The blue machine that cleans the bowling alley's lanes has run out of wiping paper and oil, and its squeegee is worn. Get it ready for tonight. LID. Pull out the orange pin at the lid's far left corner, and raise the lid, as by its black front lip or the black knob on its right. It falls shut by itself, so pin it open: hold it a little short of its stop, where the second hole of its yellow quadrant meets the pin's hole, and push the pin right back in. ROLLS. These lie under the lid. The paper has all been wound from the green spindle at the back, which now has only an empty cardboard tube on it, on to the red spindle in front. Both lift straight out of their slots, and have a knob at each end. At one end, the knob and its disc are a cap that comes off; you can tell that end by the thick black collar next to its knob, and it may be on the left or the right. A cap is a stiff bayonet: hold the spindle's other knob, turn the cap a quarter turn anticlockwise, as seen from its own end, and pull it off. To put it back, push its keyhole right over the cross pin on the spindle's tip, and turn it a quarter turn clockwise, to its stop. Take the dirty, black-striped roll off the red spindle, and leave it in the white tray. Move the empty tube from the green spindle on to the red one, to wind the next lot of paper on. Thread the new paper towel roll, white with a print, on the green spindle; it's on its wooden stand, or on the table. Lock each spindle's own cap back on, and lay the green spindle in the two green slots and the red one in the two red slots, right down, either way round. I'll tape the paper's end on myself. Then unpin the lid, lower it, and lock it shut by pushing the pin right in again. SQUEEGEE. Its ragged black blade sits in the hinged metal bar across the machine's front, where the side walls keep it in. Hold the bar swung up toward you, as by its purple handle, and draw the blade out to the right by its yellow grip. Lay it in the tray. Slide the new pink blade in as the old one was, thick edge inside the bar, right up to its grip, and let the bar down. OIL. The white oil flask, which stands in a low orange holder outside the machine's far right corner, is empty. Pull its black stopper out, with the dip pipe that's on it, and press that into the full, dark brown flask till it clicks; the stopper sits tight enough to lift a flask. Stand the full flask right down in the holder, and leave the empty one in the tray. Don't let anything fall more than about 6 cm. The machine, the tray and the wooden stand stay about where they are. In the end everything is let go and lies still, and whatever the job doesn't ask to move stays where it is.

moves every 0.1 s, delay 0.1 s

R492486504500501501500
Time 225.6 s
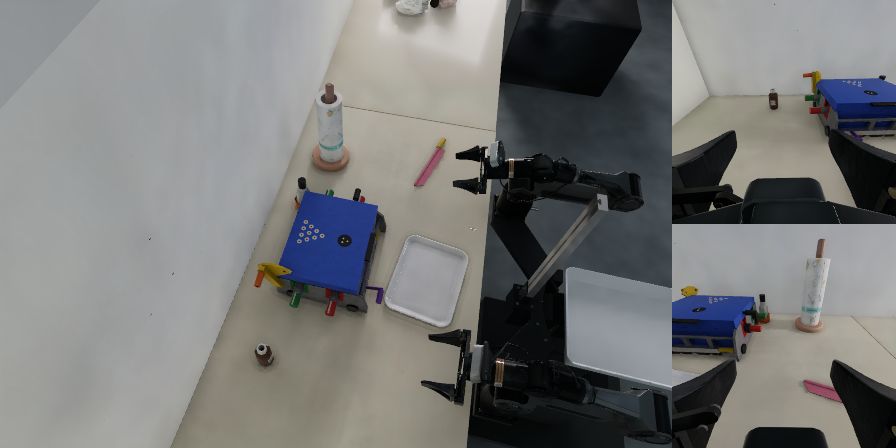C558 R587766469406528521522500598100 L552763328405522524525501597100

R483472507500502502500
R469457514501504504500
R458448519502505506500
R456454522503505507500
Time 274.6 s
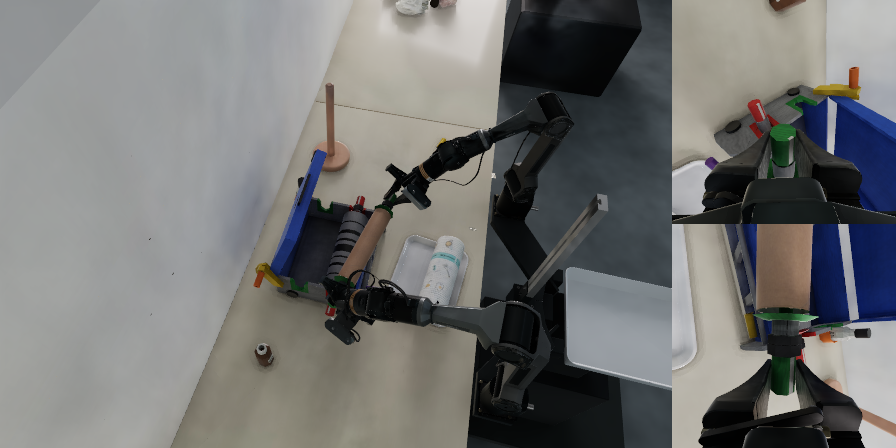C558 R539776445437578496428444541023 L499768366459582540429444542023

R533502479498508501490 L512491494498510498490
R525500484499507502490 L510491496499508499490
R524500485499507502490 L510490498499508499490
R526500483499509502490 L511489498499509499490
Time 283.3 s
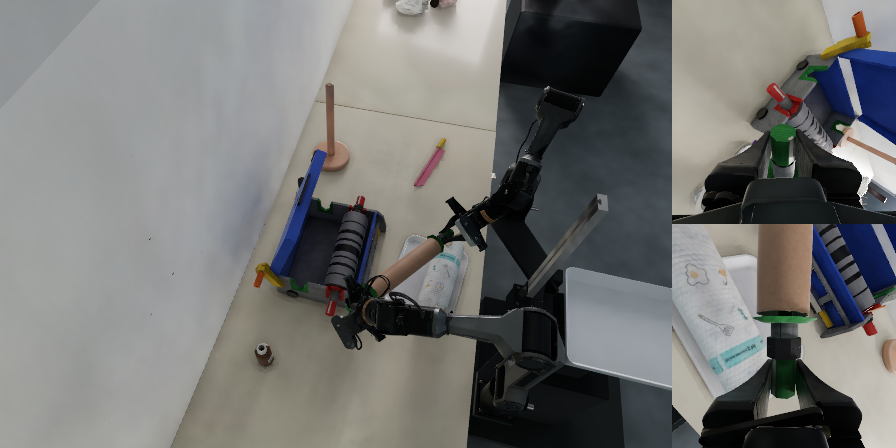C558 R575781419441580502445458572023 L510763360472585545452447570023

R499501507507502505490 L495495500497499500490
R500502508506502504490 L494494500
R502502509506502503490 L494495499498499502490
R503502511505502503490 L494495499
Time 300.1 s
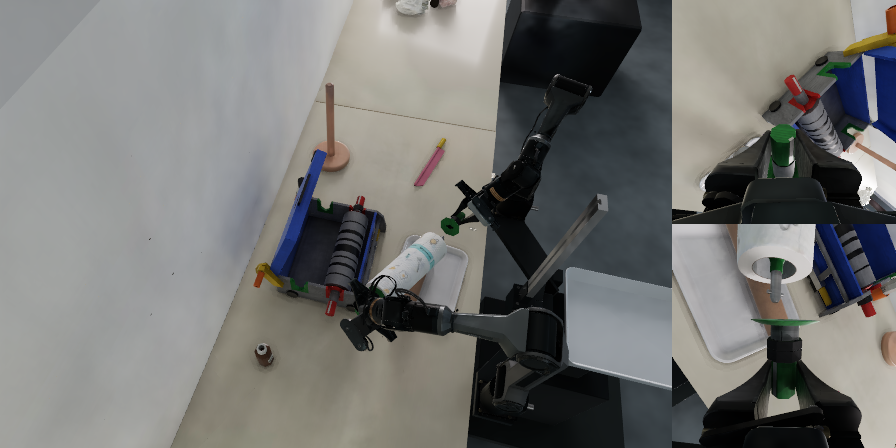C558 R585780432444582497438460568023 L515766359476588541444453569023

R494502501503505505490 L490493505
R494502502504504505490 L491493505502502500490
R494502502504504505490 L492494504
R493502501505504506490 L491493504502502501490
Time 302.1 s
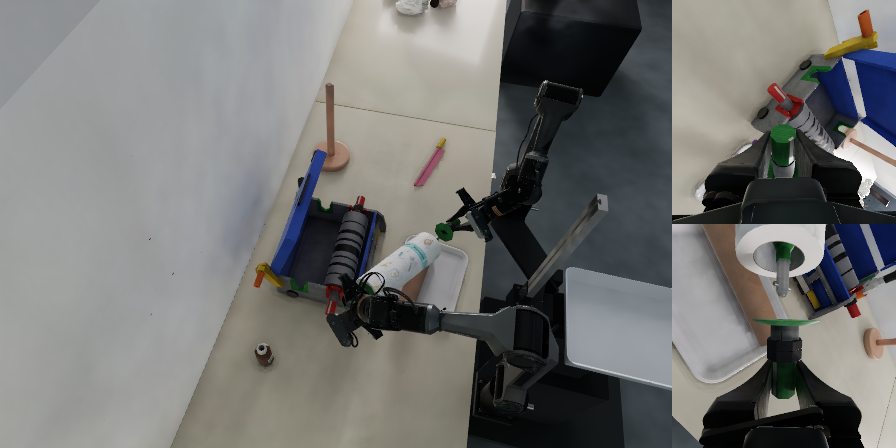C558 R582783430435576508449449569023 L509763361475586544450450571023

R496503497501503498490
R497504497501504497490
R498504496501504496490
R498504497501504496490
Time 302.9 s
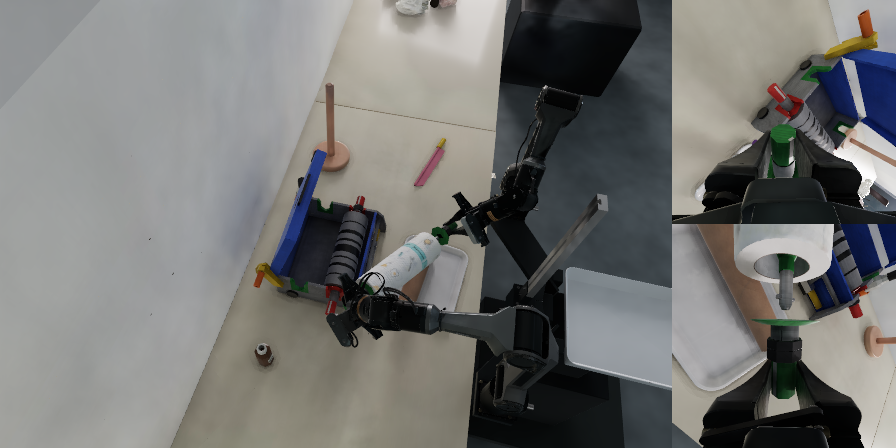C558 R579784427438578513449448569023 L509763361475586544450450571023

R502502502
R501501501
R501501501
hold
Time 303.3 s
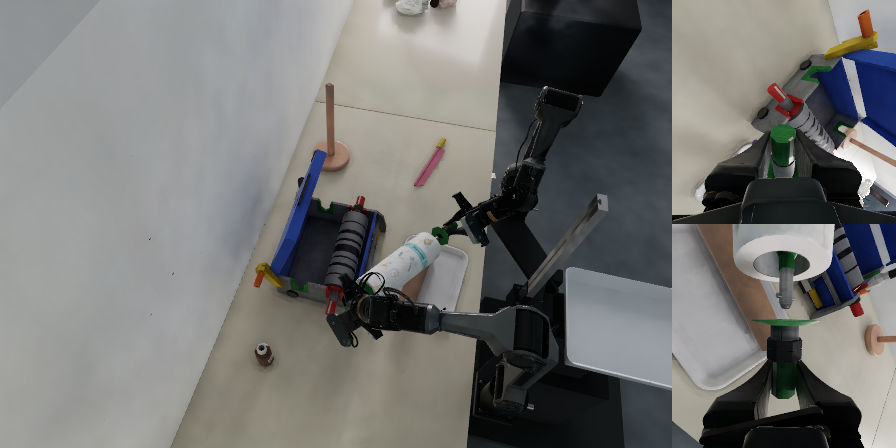C558 R580784428439578513450449570023 L509763361475586544450450571023

hold
hold
R498500498500499500490
R497499496
R495498495 L501500501
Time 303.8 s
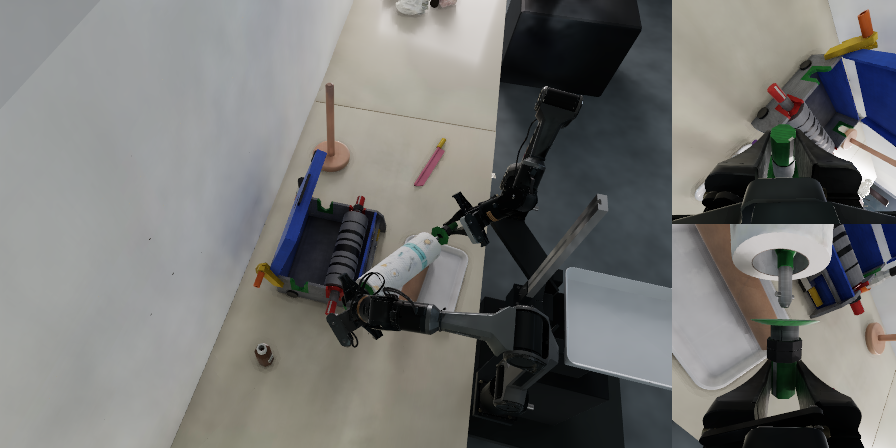C558 R580784428439578513450449570023 L509763361475586544450450571023

R493498494501499501490
R493498493502499502490 L501501501499500499490
R494498492502499502490
R493497492
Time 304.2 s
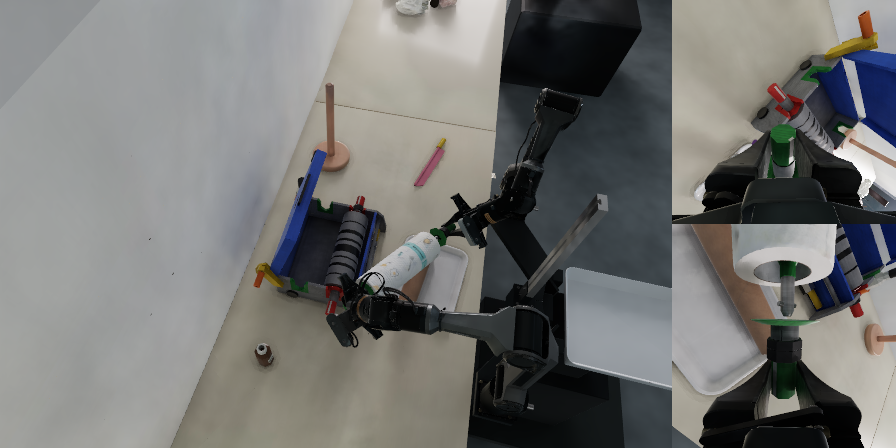C558 R578784426439578515451448570023 L509763361476586544449450570023

R492496492
R493496491498498501490 L500500500499500501490
R493495490496497499490 L500500499501500502490
R493494488494496498490 L500500500
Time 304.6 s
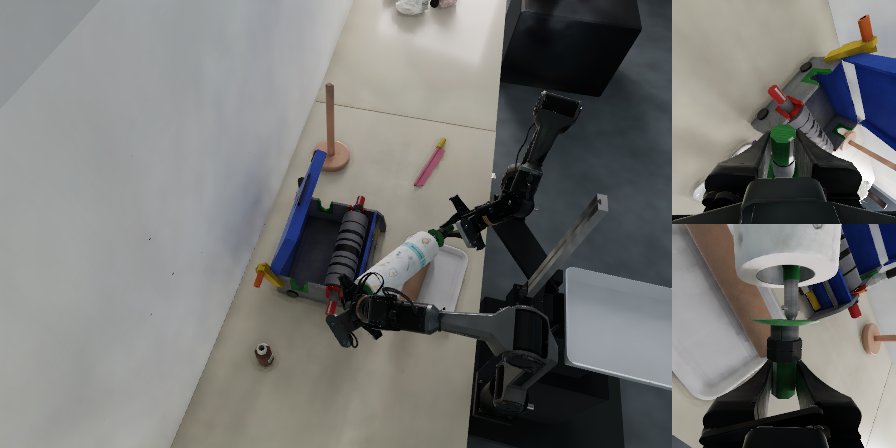C558 R577784426440578517452447570023 L508763361475587543448450569023

R493495487493495498490 L501500501502502503490
R494495486494496499490 L502500502502502502490
R493494486495496500490 L503501502
R492492485497497502490 L505501503500502500490
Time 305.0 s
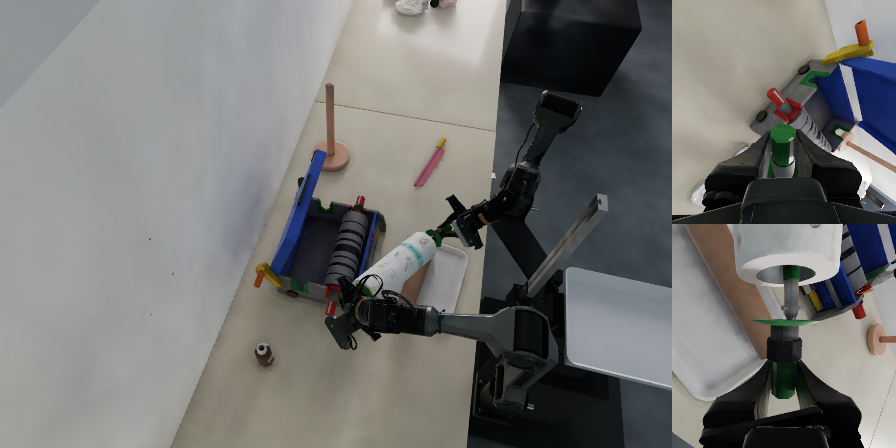C558 R575784426442580516450450571023 L507763360473586544449448569023

R491492484499497504490 L507502504499502498490
R489492483499497504490 L507502504499502498490
R488491483498496504490 L507503504498502498490
R488490481497495504490 L507502505499503498490
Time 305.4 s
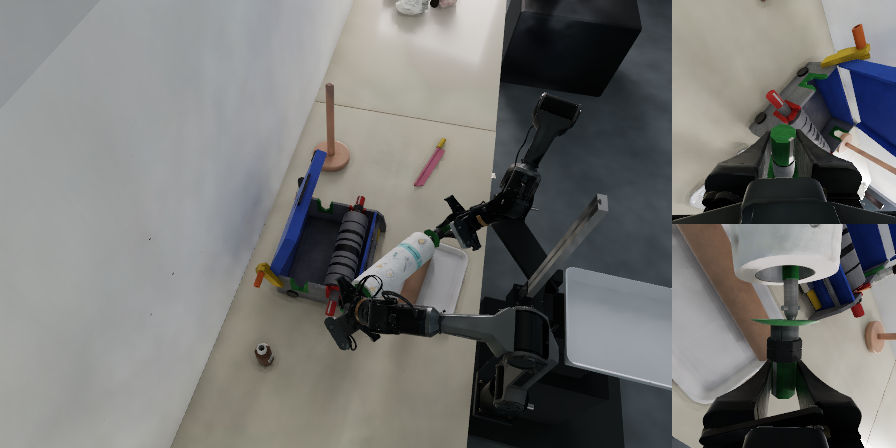C558 R574785426443580519451449571023 L507763359472585544449448568023

R488489480496495504490 L508502506499503498490
R489489480495494504490 L508502506499503498490
R490488479495494504490 L508502506499503498490
R490488479494494504490 L508502507500503498490
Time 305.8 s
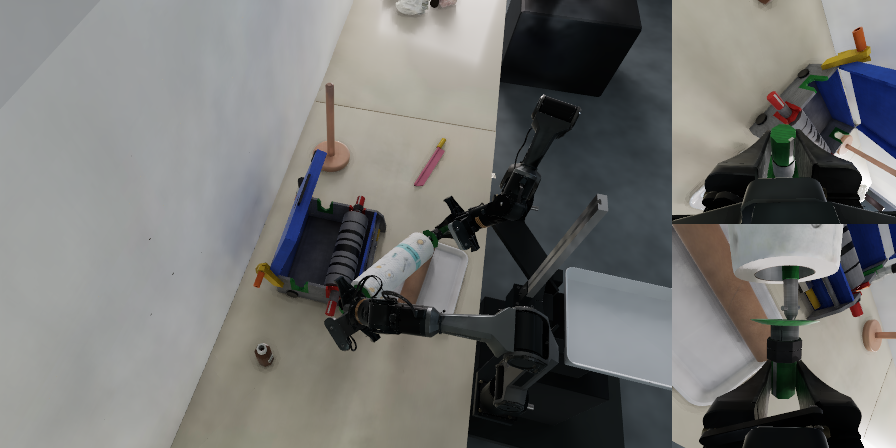C558 R574785426444580522452447570023 L506763359472586543448448568023

R490488479494494504490 L508502506500503498490
R490488479494493505490 L507502505500503498490
R490488478494493505490 L507502505500503498490
R490488478494493504490 L507502505500503498490
R491489480494493504490 L507502505500503498490
R491489480494493504490 L507502505500503498490
R491489480494493504490 L508503505500503498490
R491489480494493504490 L508503505500503498490
R491489480494494504490 L508503505500503498490
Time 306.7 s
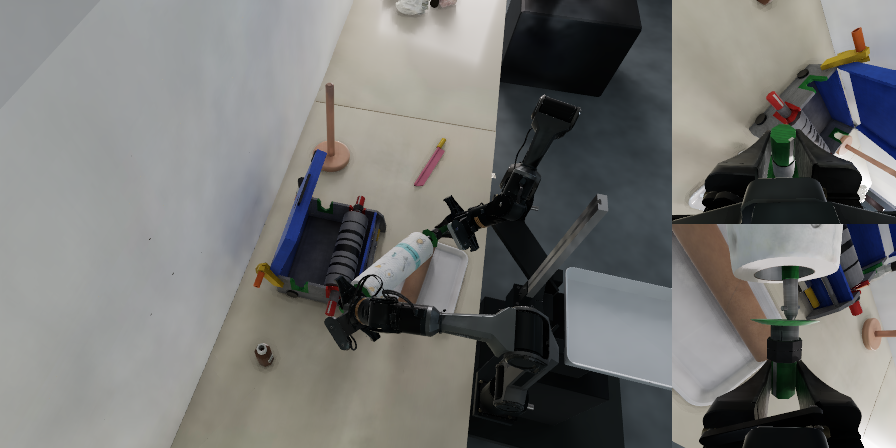C558 R573785426444580522452447570023 L506762359471585543448448568023

R491490480494494504490 L508503505500503497490
R491490480494494504490 L508504505500503497490
R491490480494494504490 L508504505500503497490
R491490480494493504490 L508504505500503497490
R491490480494493504490 L508504505500503497490
R500500500500500500490 L500500500500500500490
hold
R499499498
R499499497
R498499496
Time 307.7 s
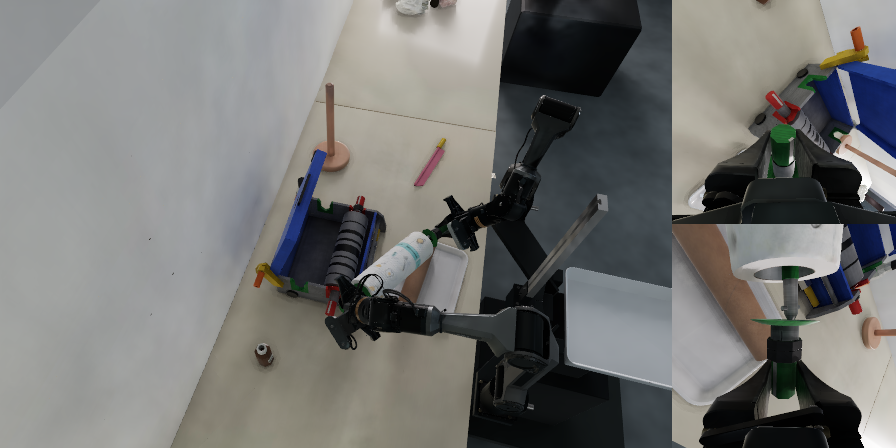C558 R574785426445580523453447571023 L506762360471585543448448568023

R498499496
R500498495498497501490 L501501500
R502497494497495502490 L502502501500501499490
R503497494496495502490 L503502501
R505496494496494503490 L504503502500502498490
R505496494495495503490 L504503502
R504495494495495503490 L504503502
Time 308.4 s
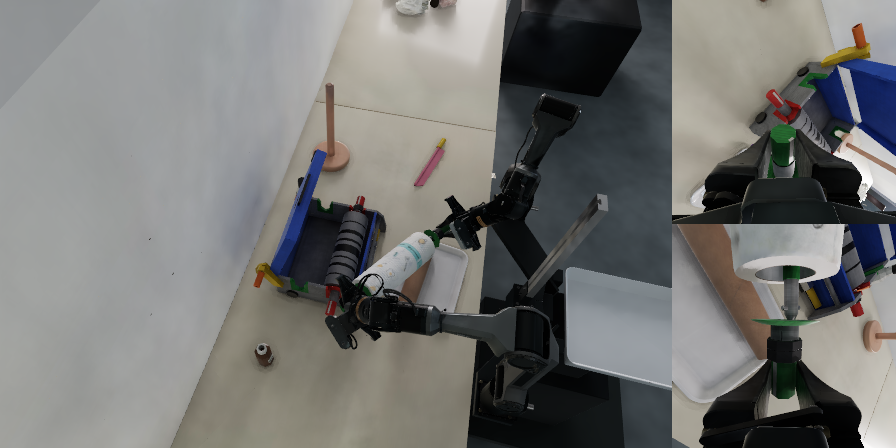C558 R575785426443580520451448569023 L507762360472586544449449569023

R504495494495495503490 L504504502500502498490
R504495493495495503490 L504504502
R502495493495496503490 L503504501
R500495494496497503490 L502503501
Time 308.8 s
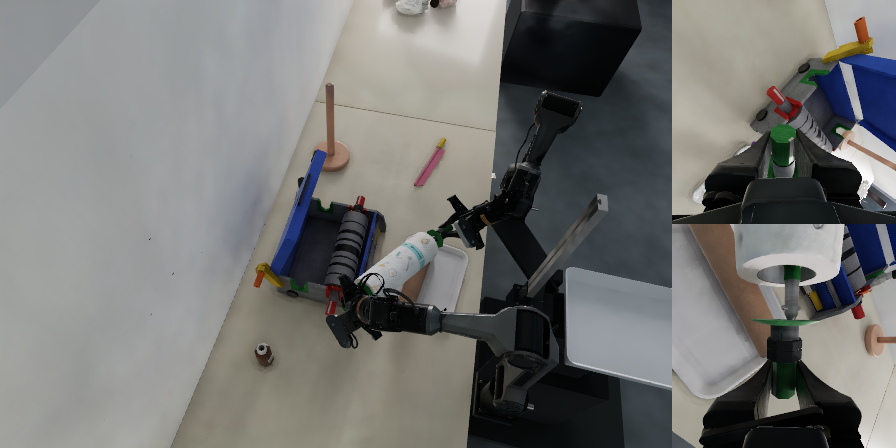C558 R576785426441579516449449569023 L508762360474586544449449570023

R499496494497498502490 L501503501
R499496494497498502490 L501503500
R499495494497498502490 L501503500
R499496495497498502490 L501503500
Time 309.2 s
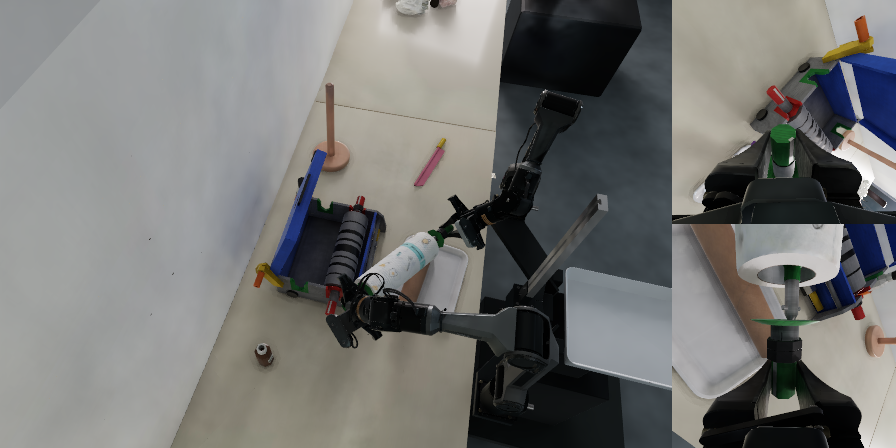C558 R577784426440579515449449569023 L508762361474586544450449570023

R499497495498498501490 L501503500
R499498496 L501503500
R499498496 L501503500
R499498496 L501503500
R499498496 L501503500
R499498496 L501503500
R499498496 L501503500
R498498496 L501503500
R498498496 L501503500
R499498496 L501503500
R499498496 L501503500
R502499501 L501503500
R506500506500499501490 L501503500
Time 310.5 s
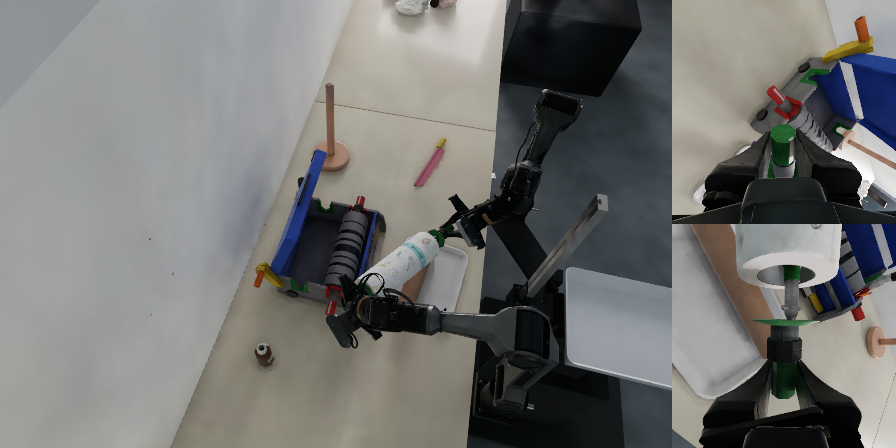C558 R577784425440579513449449570023 L508762360474586544450449570023

R506501506 L501503501
R507503508 L500502500
R508504510 L499502499
R508504511 L498501498
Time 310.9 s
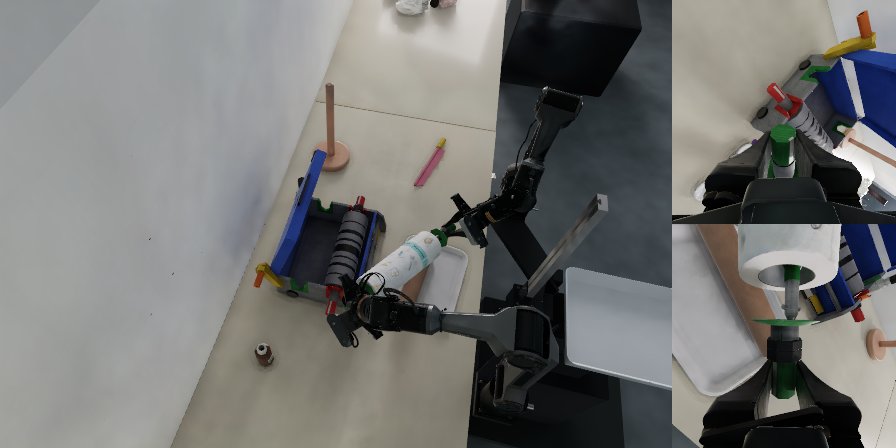C558 R578784426438578511448450569023 L509763361475586545450449570023

R507504511502502499490 L497500498
R507505513503503499490 L496499497
R508506515503503498490 L495499497
R509507517503503498490 L495498497
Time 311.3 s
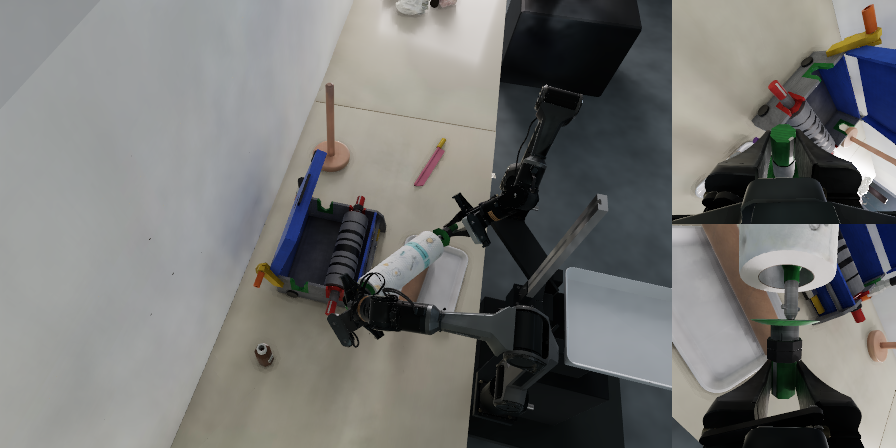C558 R580783425438578508448451570023 L510764362477586545450450571023

R510508519504503498490 L495498497
R509510519505504498490 L495497497
R507510518506505497490 L495497497
R506510518506505497490 L495497497
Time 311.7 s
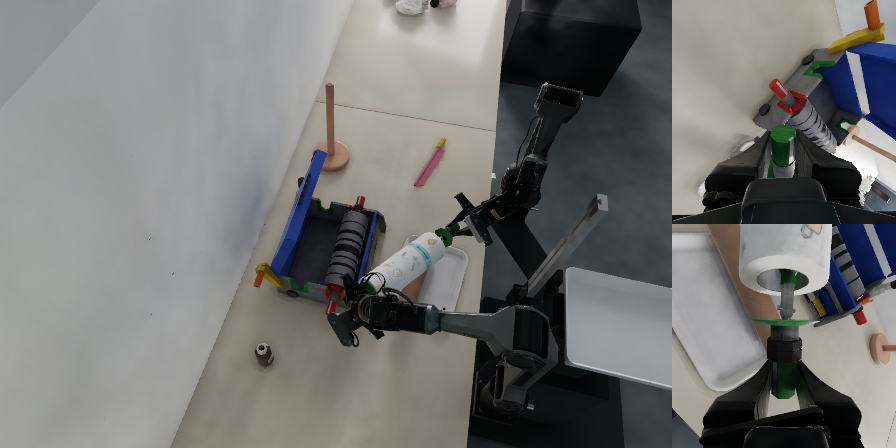C558 R581783425437577505447452570023 L510764362478587545450451571023

R506510519506505497490 L496497498
R506510519506505497490 L496498499
R506510519506505497490 L496498499
R505508517505505498490 L497498499
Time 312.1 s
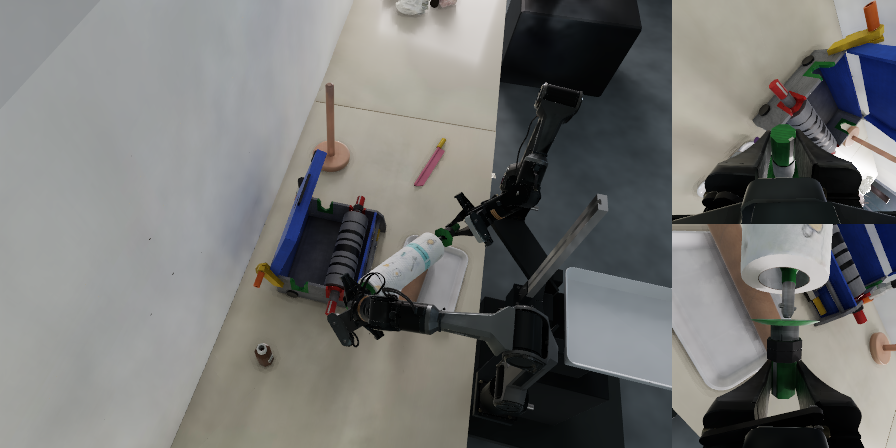C558 R581783426437578506447451569023 L510764362477587544450450571023

R504506513504504498490 L499498500
R502504508502503499490
R501502503
hold
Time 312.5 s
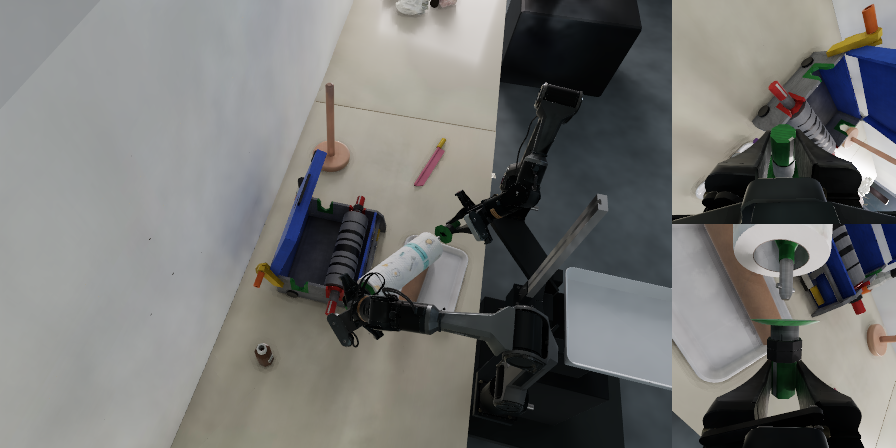C558 R582785429438578510448450569023 L510764362477587544450450571023

hold
hold
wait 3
R495500495501501499490
R490500490501502497490
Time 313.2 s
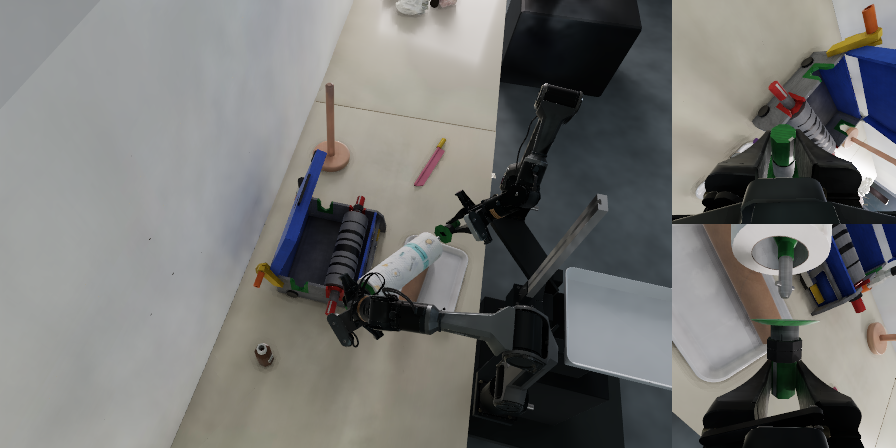C558 R582785429439578511449450570023 L510764362477587544450450571023

R488498489501502498490 L499499499
R489496490501501500490 L499499499499500500490
R491496490501500502490
R491495490501500503490 L500500499498499498490
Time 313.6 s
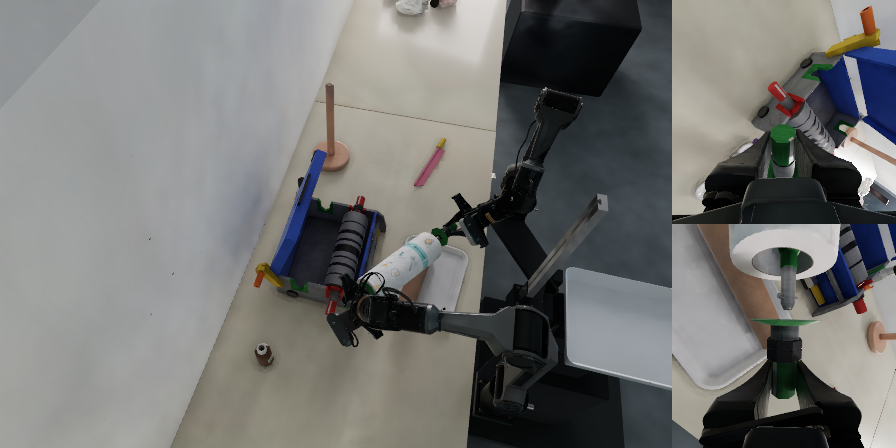C558 R580786427441579515450449570023 L509763361476587544450450571023

R491494490 L502501500
R490494490 L503502501
R491494490498498500490 L503503500500501499490
R492494491496498499490 L502503500501501500490
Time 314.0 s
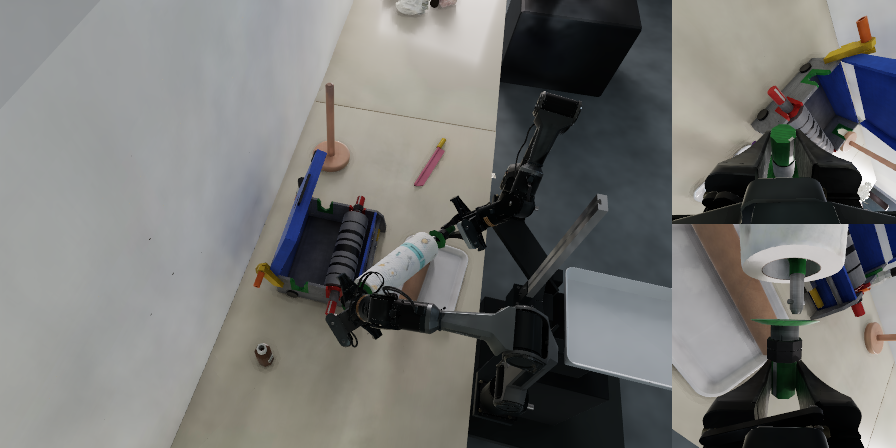C558 R578785426440578517451448570023 L508763361475587543449450570023

R492494491495497498490 L502503500502502501490
R493495489494497497490 L502503501503502501490
R493494488494497498490 L503502502
R493493488495497500490 L504502502
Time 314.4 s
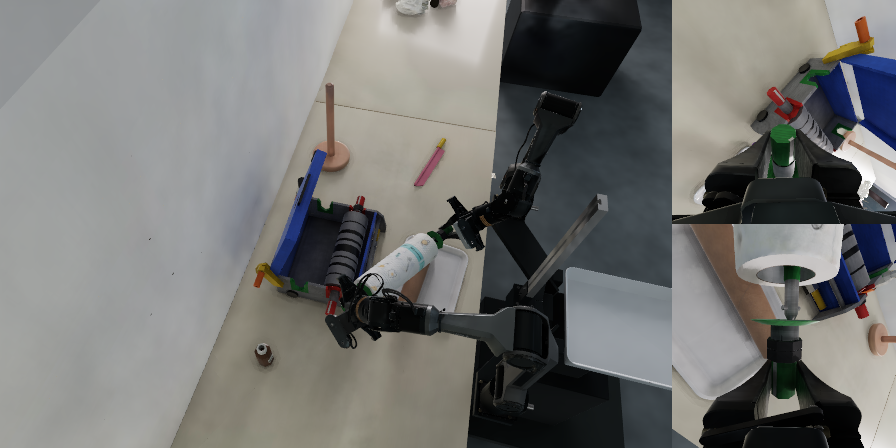C558 R576785425443581515449450570023 L507763360474586544450449570023

R491492487497498502490 L506503503500501498490
R490491486499498504490 L507504504499501497490
R488491486499499504490 L507504504499501496490
R487490485498499504490 L507504504500501497490
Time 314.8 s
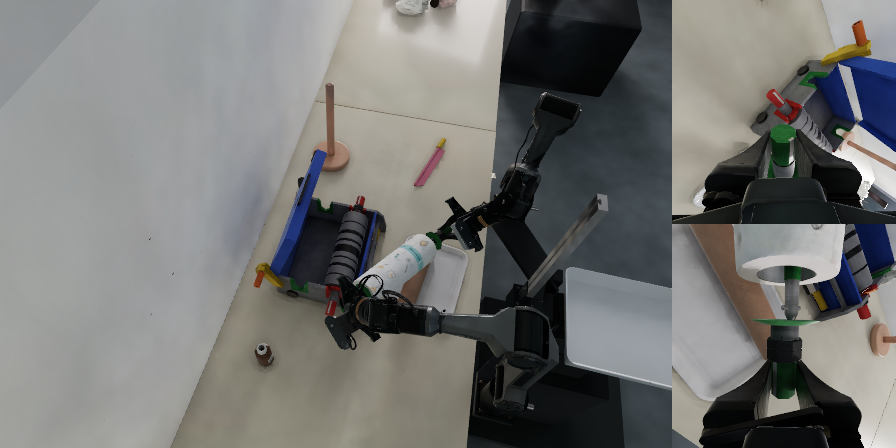C558 R575786425444581517449450570023 L507763360473586544450448570023

R488490485498497504490 L507503505500501497490
R488489484497497504490 L508504506500502497490
R488489483496496504490 L508504506500502497490
R489489483495496503490 L508504506500502497490
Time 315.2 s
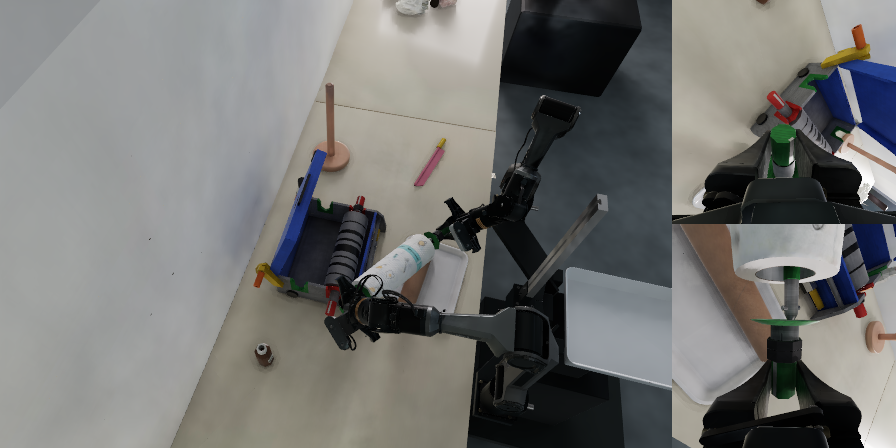C558 R574786425444580520451448570023 L507762359472586543450449569023

R490489483495496503490 L508504506500502497490
R490488483495495504490 L508503506500502497490
R490488482495495504490 L507503505500502497490
R490488481494495504490 L506503504500502498490
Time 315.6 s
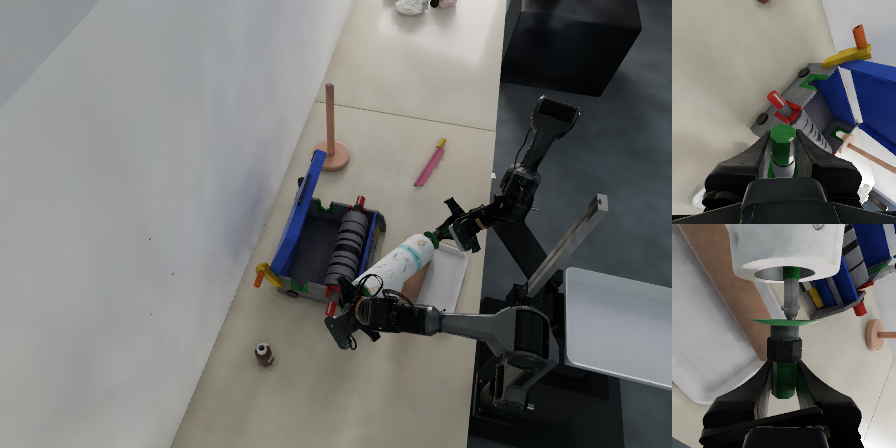C558 R574786425445580522451448570023 L507763359472586543449449569023

R490489481494494504490 L506503504500502498490
R490489481494495504490 L506503503500502498490
R490489481494495504490 L506503503500502498490
R490489481494495504490 L506503503500502498490
R490489481494495504490 L506503504500502498490
R490489481494494504490 L506503503500502498490
R490489481495494504490 L506503503500502498490
R490489481495494504490 L506503503500502498490
R490489481494495504490 L506503503500502498490
R490489481494495504490 L506503503500502498490
R490489481494495504490 L506503503500502498490
R500500500500500500490 L500500500500500500490
hold
R499499498
R498498497
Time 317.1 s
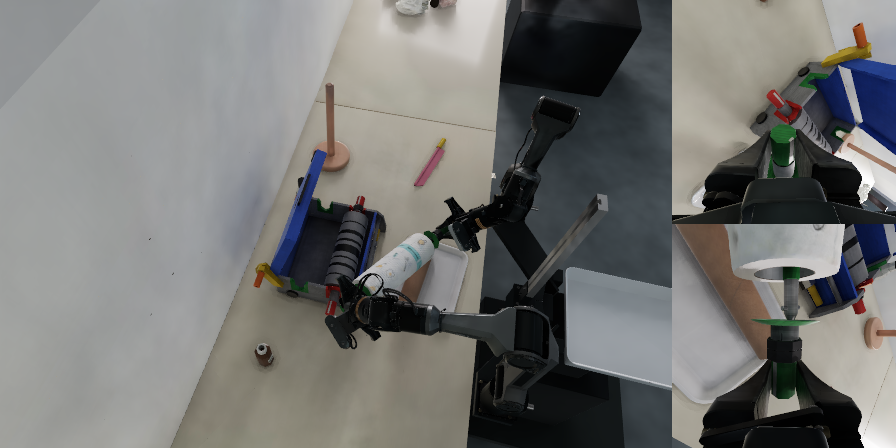C558 R575786426445580523452447570023 L507763360472586543449449569023

R498498496
R498498496
R499497495497497502490 L501501499
R500496494496496502490 L501502499500501499490
R502496494496496503490 L502502500
R502495494495495503490 L503503500
R502494494495495503490 L503503500
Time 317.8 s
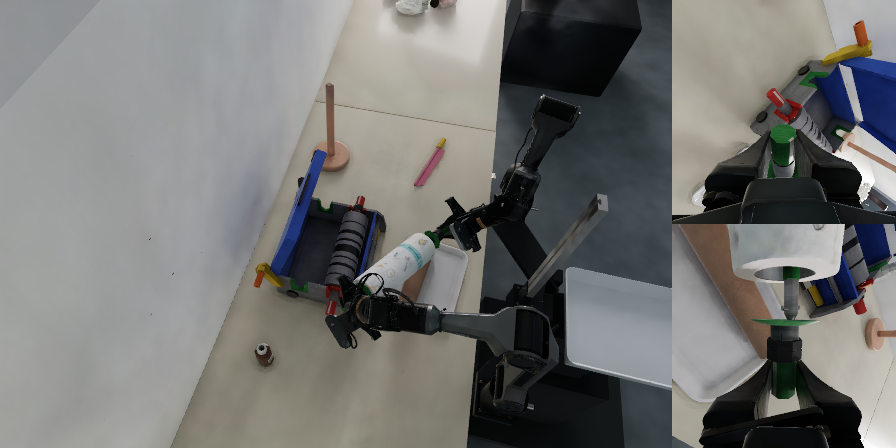C558 R575786426444580521451448570023 L507763360473586543449449570023

R502493494495495504490 L502503500500501499490
R502493493495495504490 L502503499
R502493492494495504490 L502503499500501499490
R501493492495496503490 L501503499
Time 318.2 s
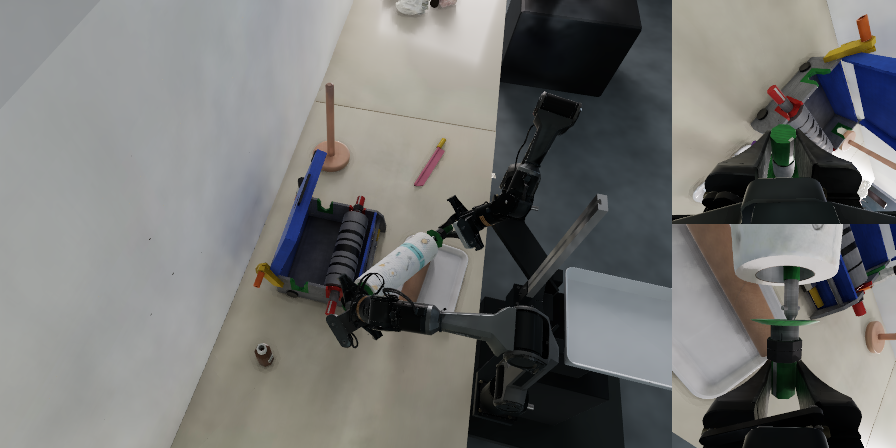C558 R577785426442580518450448570023 L508763361475586544449450570023

R499494492496497502490 L500503498
R498495493497497502490 L499503498
R498494493497497502490 L499503498
R498494493497497502490 L499503498
R498495493497497502490 L499503498
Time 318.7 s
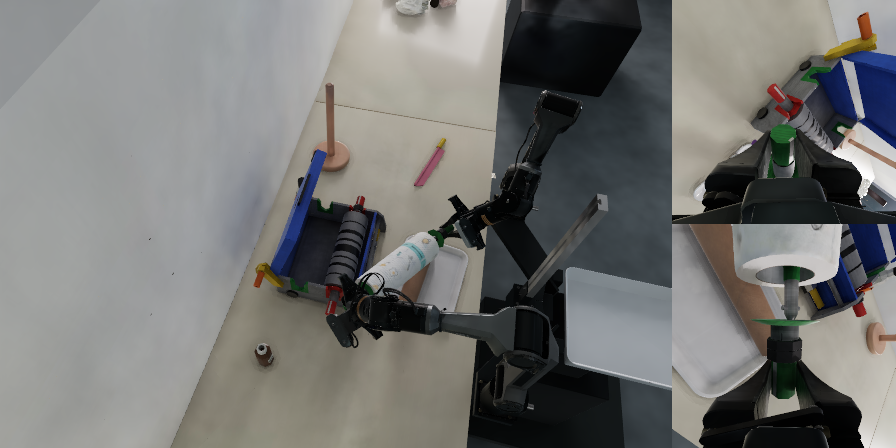C558 R577785426441579516450449570023 L509763361475586544449449570023

R498495493497498502490 L499503498
R498496493497498502490 L499503498
R498497495 L500503499
R499498496 L500502500
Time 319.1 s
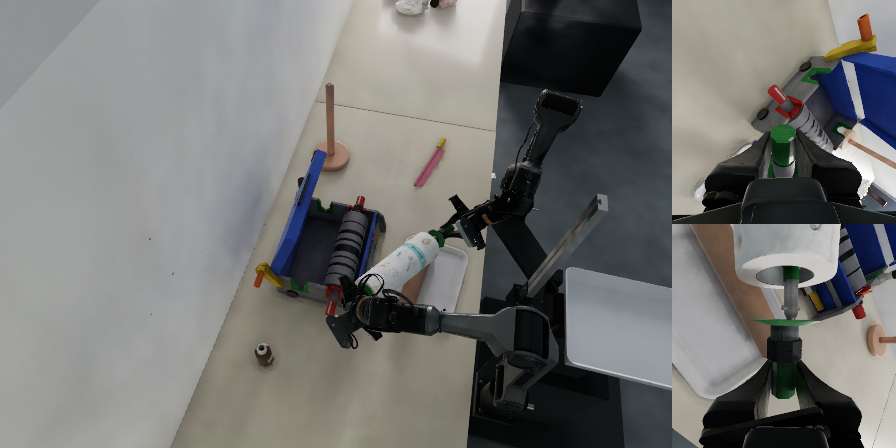C558 R577784425440579514450450570023 L508763360475586544449449570023

R499499497
R499499497
R499499498
R499499498
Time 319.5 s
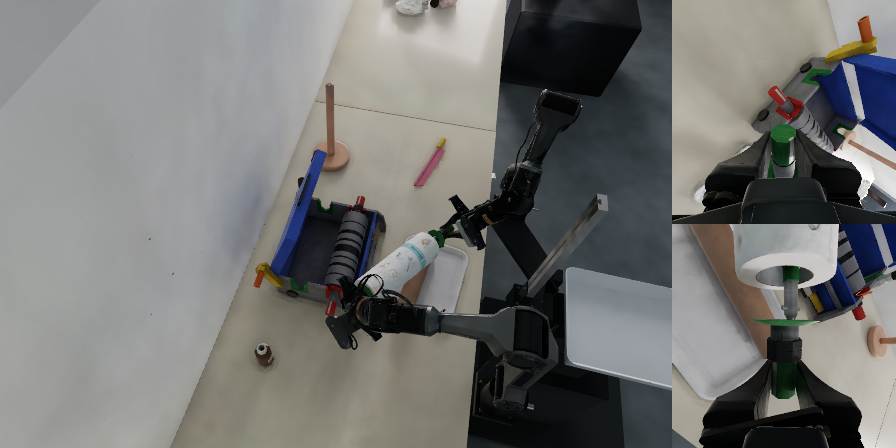C558 R577784425440579513450450571023 L508763360475586544449449570023

L502501501
L502501501
L502501501
L502500501
L502500501
L502500501
R504500504 L502500501
R507501508501500500490 L502500501
R507502508 L502500501
R508504511
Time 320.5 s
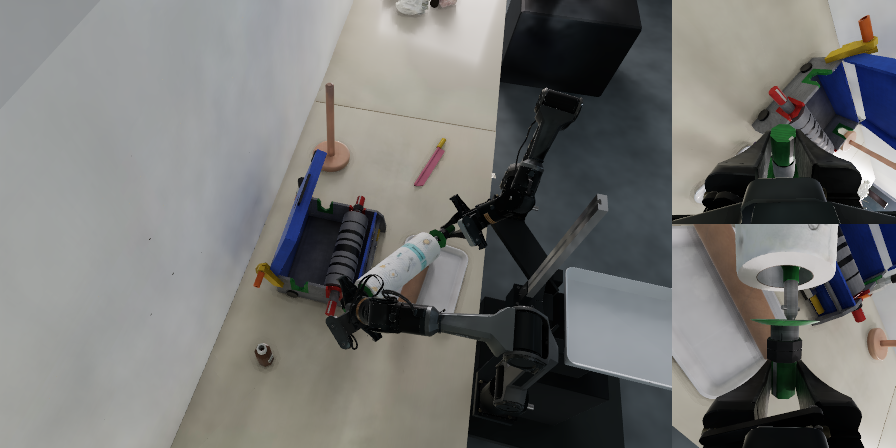C558 R578784425439578511449451570023 L508764360475586544449450570023

R509506513502502499490
R510506515503503499490
R508507515503504498490 L498499499
R508507517504504498490 L497498499
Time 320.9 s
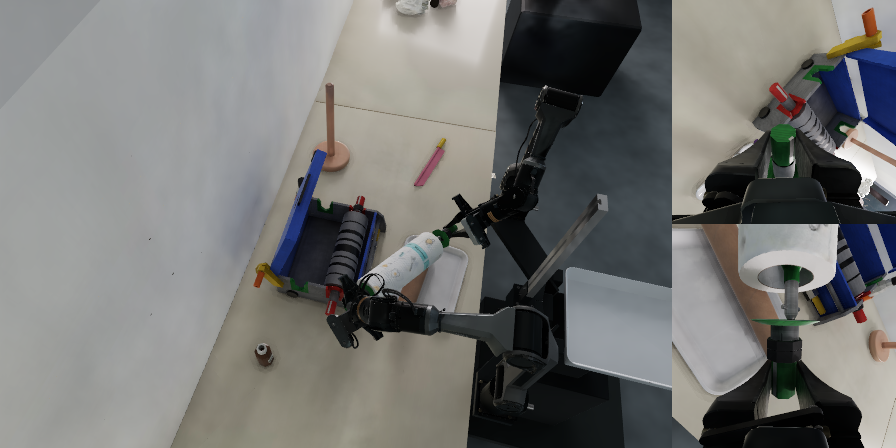C558 R579783424438578508448451570023 L509764361477587544449450571023

R509508519504504498490 L497498498
R510509521504504498490 L497498498
R510510522505505498490 L496498498
R509510522506506497490 L495497498
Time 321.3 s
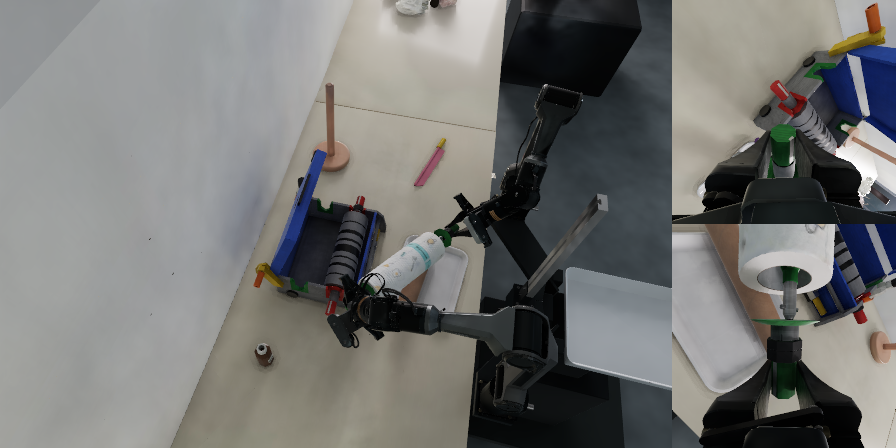C558 R580783424437578505447452570023 L510764361478587544450451571023

R508511521506506497490 L495497497
R507511522506506497490 L495497497
R507511522506506497490 L495497498
R507511522507506497490 L496497499
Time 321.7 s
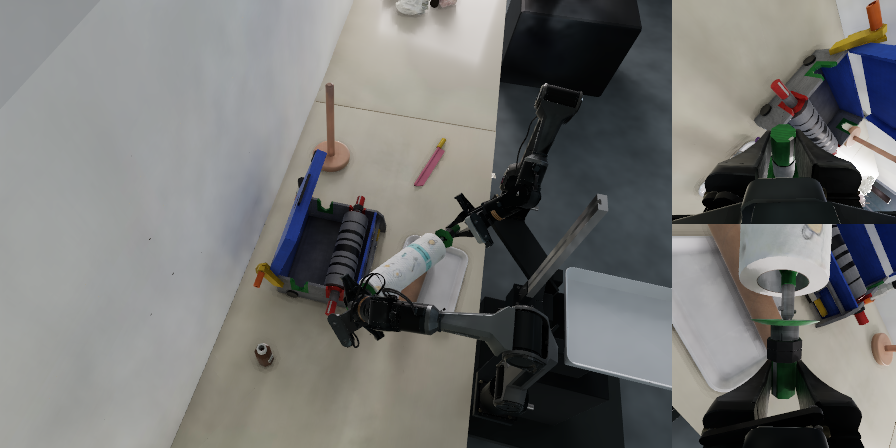C558 R581783424437577504447453570023 L510765361478587544450451571023

R507511522507507497490 L496498499
R506509519506506497490 L496498499
R504507514504505498490 L497498499
R503505509503503498490 L497498499
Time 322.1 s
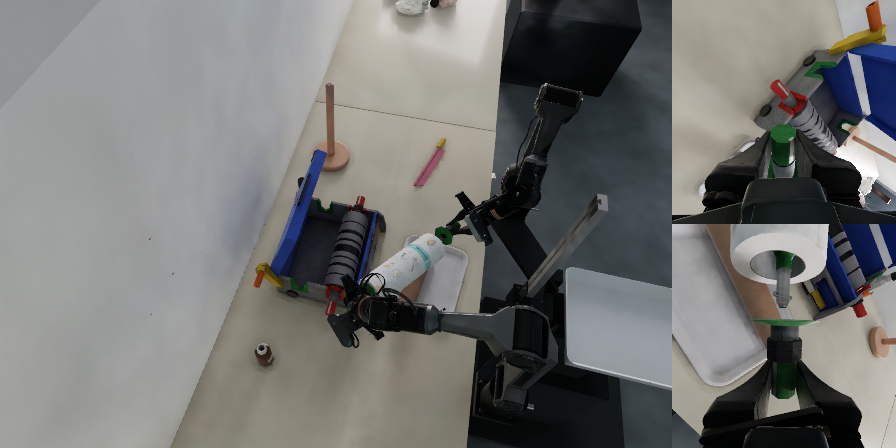C558 R582784428438578509448451570023 L510764361478587544450451571023

R501503504 L498498499
R501502502 L498498499
hold
hold
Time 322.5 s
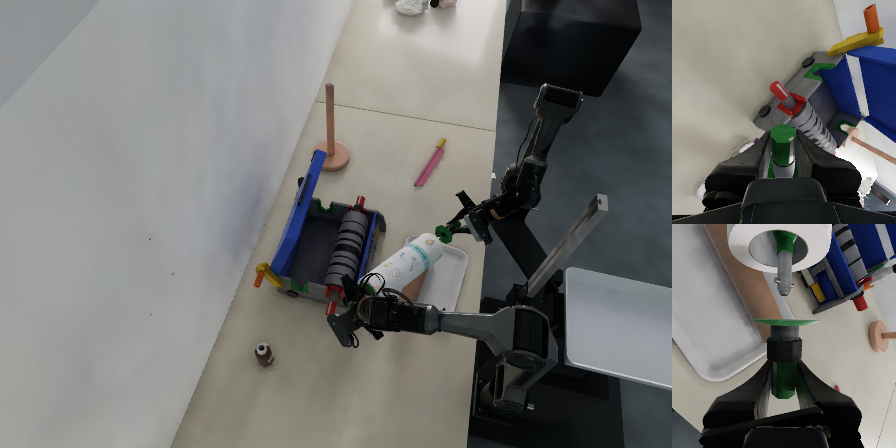C558 R583785429439579512449450570023 L510764361477587544450450571023

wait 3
R498498498
R496497496501501500490
R494496494
R493494492
R493494492
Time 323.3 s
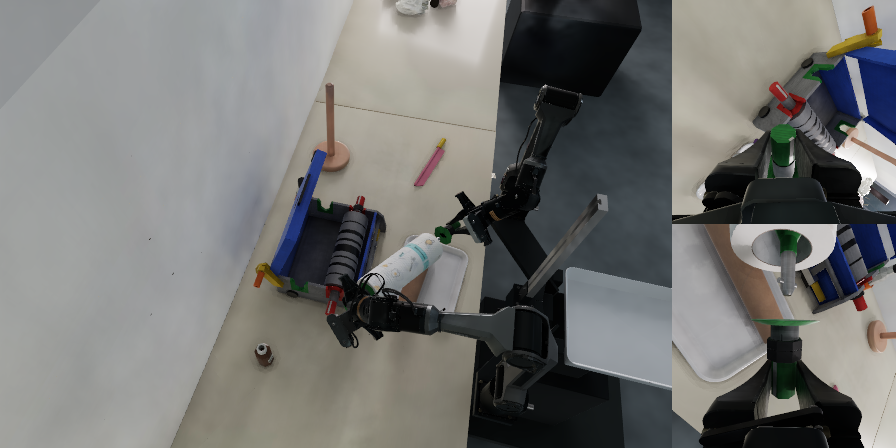C558 R582785428440579513449449570023 L509764361477587544450450571023

R493494492499501500490
R492494492
R491494492500501501490
R491494491501501502490 L500500500499500499490
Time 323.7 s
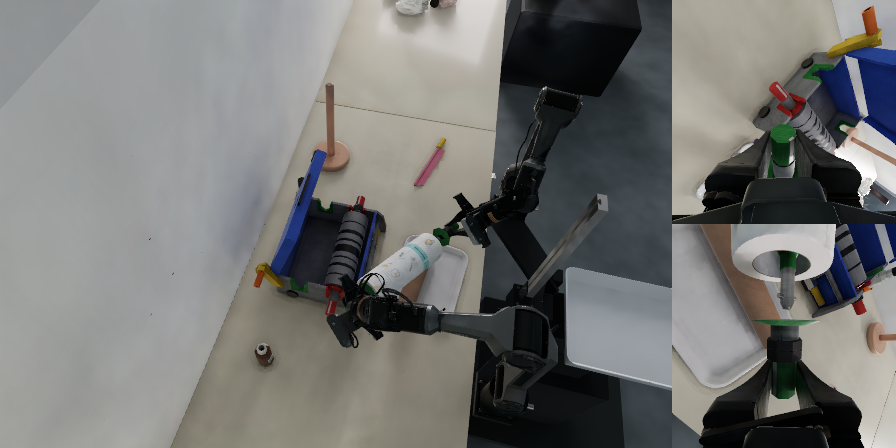C558 R580784427440579514449449570023 L509764361477587544450450571023

R492494491501501503490 L500500500498499498490
R491494491
R491494490 L503503500
R491494490497499501490 L504503500500502500490
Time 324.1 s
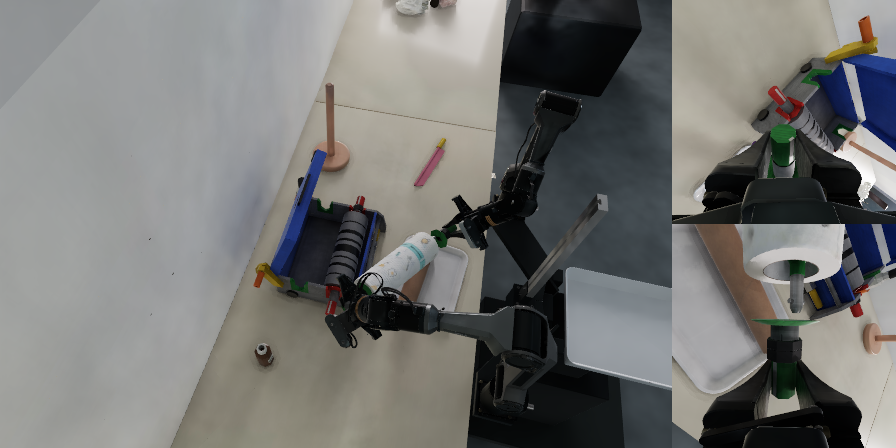C558 R579784425440578517450447569023 L508763360475587543448451570023

R492494490495499499490 L503502500501502501490
R492494491494498498490 L503502501502502502490
R492494489493498497490 L503501501503502502490
R492494488494498499490 L504500502502502501490
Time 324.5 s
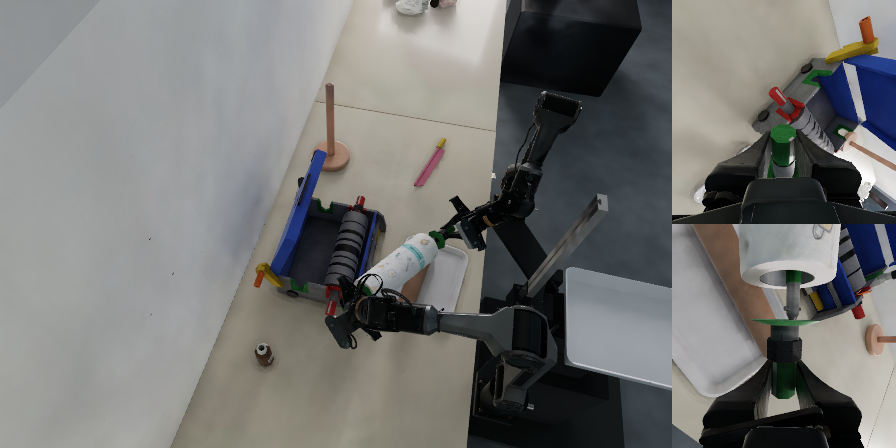C558 R577784425442580516449449570023 L508764360475586543449450570023

R492493487494498500490 L504499502
R491492486496499503490 L506500503
R489491486498499504490 L507501504499502498490
R488490485498500504490 L507502504499502497490
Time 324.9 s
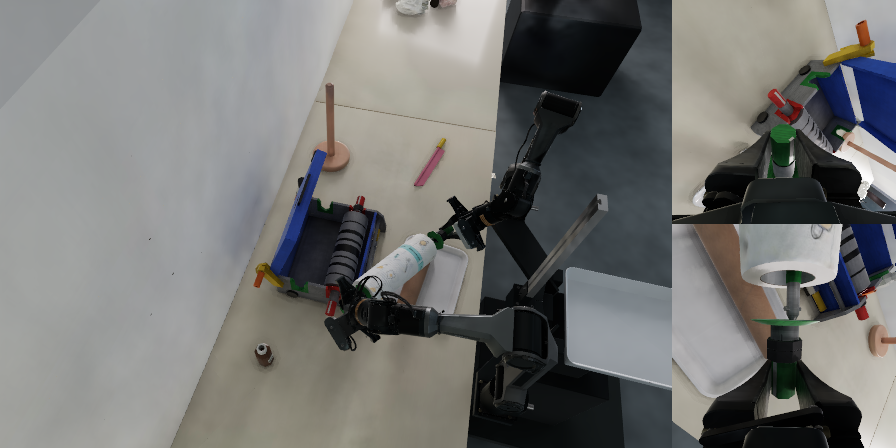C558 R576785424444581516449450570023 L507763359473586544450448569023

R486488485498499504490 L507502504499501497490
R486488483497498504490 L508502505500502497490
R487489482495497504490 L508502505500503497490
R488489481494497504490 L509502506500503497490
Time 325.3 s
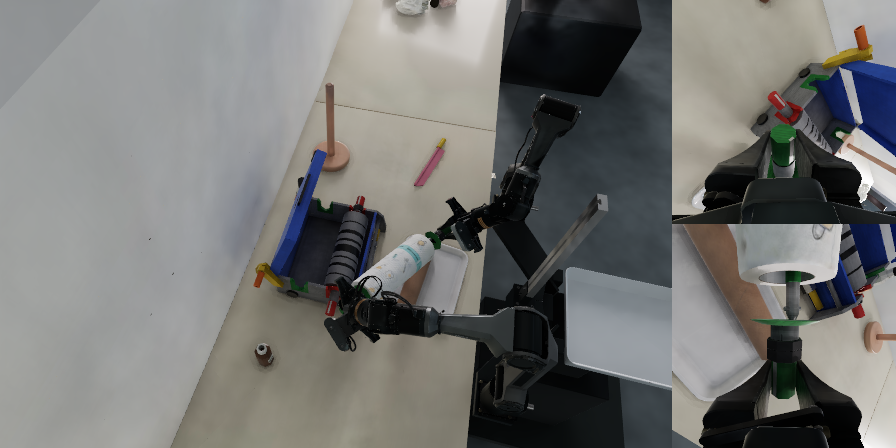C558 R575784424444580520450448569023 L506763359472586543449449569023

R489489482494496504490 L509503506500503497490
R490489482494496504490 L509503506500503497490
R490488482494496504490 L509503506500503497490
R490488482494496504490 L509503506500503497490
R490488482494496504490 L508503505500503497490
